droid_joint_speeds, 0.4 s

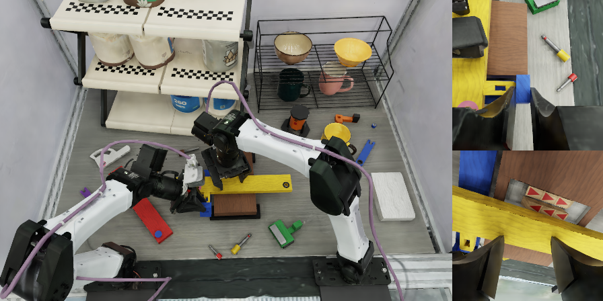R joints 52 118 102 -68 6 31, 236 12 102, 14 5 -99, 36 -93 1, 56. L joints -25 66 34 -23 55 41, 163 88 112, -5 -88 -47, -99 -1 14, 16. Camera -193 21 953, 53 0 -85, -2 -100 -1

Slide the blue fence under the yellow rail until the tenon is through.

[0.00, 0.00, 0.00, 0.00, 0.00, 0.00, 0.46, 0.05, -0.02, -0.09, 0.18, 0.10, -0.04, 1.00]
